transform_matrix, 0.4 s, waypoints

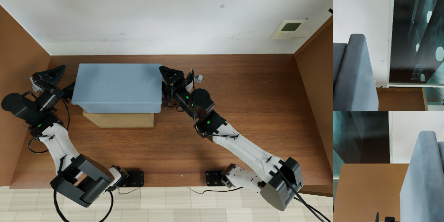R 349 51 376, 77 64 1, 0 2 -100, 94. L 356 395 377, 87 -50 1, 0 1 100, 94. Camera 6 44 902, 37 -1 -93, -1 -100 0
right matrix: 0.639 -0.005 0.769 0.349 -0.769 0.016 0.639 0.051 -0.015 -1.000 0.007 0.376; gripper: 0.094
left matrix: 0.496 -0.005 0.869 0.356 0.869 0.014 -0.495 0.395 -0.010 1.000 0.011 0.377; gripper: 0.094

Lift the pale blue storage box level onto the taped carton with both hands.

right matrix: 0.489 -0.089 0.868 0.370 -0.872 -0.040 0.488 0.027 -0.009 -0.995 -0.097 0.335
left matrix: 0.406 0.045 0.913 0.362 0.908 0.090 -0.409 0.410 -0.101 0.995 -0.004 0.351
